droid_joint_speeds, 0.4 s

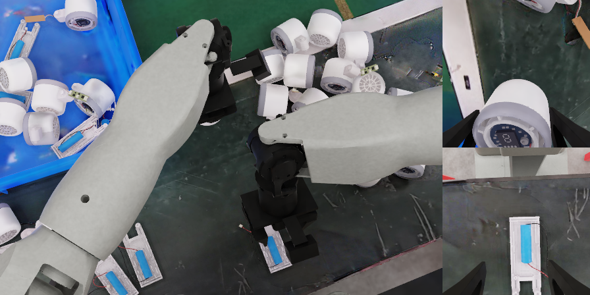R joints -49 -41 90 110 18 18 82, 300 -57 65, -40 3 -92, 6 100 1, 57. L joints 41 20 -62 -84 -47 50 90, 553 -27 82, 1 -1 -100, -100 5 -1, 64. Camera 179 96 1010, 30 -12 -95, -37 -93 0

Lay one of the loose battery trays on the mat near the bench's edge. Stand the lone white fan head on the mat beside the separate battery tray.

[0.00, -0.39, -0.06, 0.24, -0.08, -0.11, -0.07, 0.36, -0.09, 0.09, -0.04, -0.25, -0.05, 0.06, -0.04, 0.74]
